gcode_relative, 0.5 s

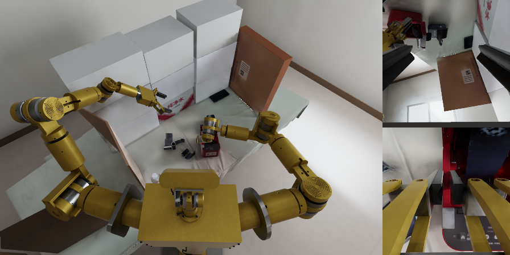R 501 -61 82, 46 4 -88, 9 -100 0, 10. L 562 139 382, 35 -56 -75, 92 35 17, 90. Camera -193 -15 1255, 56 2 -83, 2 -100 -1

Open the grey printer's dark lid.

T1 G91 G1 X0.3 Y-3.2 Z-2.0 A-0.5 B0.1 C0.2 S36.0
T2 G91 G1 X0.0 Y0.0 Z0.0 A0.0 B0.0 C0.0 S91.0
